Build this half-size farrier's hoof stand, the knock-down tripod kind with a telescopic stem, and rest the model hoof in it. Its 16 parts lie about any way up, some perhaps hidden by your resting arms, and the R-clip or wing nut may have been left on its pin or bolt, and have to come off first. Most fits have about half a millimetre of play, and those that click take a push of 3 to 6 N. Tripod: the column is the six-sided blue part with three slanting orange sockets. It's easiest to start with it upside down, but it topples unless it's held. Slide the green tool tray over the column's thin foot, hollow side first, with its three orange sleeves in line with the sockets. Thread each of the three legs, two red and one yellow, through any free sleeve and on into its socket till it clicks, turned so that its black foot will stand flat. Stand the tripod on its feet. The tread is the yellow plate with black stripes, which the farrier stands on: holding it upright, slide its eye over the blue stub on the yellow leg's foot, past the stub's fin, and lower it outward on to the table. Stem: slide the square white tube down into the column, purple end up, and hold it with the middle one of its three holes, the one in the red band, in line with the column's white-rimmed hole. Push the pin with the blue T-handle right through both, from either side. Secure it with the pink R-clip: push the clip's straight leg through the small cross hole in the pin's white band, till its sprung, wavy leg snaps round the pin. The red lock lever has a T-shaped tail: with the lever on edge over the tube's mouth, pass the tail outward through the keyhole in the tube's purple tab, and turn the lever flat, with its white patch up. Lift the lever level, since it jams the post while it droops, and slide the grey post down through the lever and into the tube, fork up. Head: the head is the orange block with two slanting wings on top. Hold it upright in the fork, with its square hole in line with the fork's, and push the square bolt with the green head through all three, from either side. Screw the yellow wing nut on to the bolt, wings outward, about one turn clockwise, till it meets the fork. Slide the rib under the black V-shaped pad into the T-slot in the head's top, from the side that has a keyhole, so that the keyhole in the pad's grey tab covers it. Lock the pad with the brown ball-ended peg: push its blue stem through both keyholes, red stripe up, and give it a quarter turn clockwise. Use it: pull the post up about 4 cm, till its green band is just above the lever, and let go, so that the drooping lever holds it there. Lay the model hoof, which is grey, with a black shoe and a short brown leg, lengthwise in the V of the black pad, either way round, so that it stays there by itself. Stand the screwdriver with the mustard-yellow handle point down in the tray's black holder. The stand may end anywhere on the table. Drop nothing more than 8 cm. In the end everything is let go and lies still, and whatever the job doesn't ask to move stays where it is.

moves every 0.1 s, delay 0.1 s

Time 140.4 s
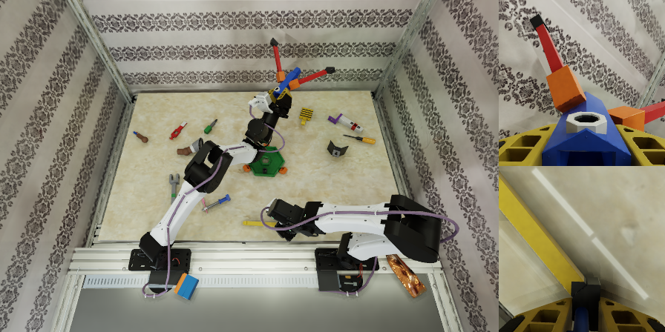C561 R525739321479595523569498572017 L528683431539458582568454443038

R498471500
R499477500
R502486499
R504494498
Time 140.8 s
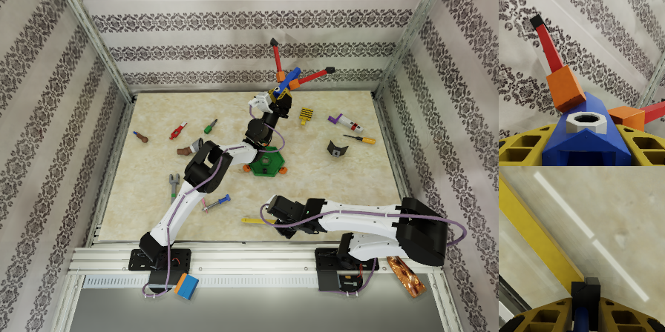C561 R524733322478595523569499572017 L528683431539458582568454443038

R502495499
R500494500
R499493500
R498493500
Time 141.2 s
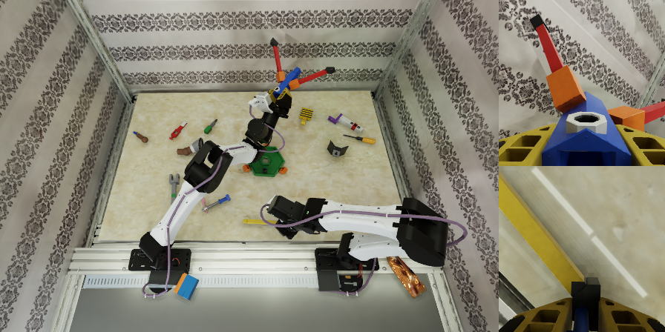C561 R525733321480595522569498572017 L528683431539458582568454443038

R498494501
R499497500
hold
hold
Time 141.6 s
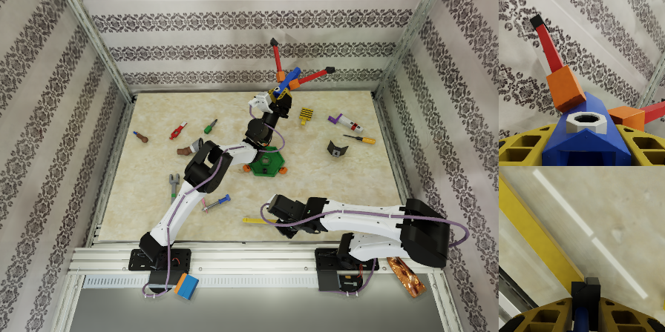C561 R525731321479595523569498572017 L528683431539458582568454443038

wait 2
R502498504502503501490 L502501498499502499490
R505495508503506501490 L505500495498505498490
R515488519507514502490 L513501488493513495490
R525483530511522502490 L520501482489520493490
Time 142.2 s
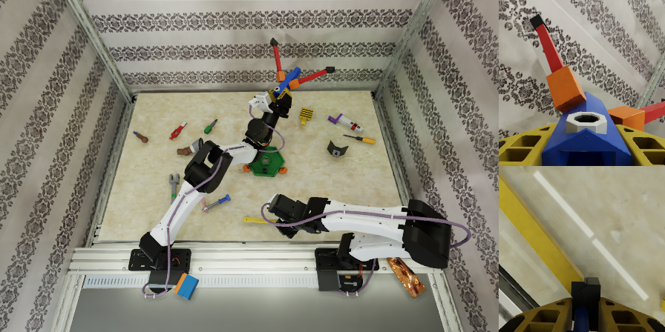C561 R525730322478595524570499571017 L528683431539458582567453443038

R536477542516532502490 L527503471484528492490
R543475548518537501490 L535505461480535491490
R548474551519541500490 L534511458477538490490
R549472552520542500490 L531518459474540490490
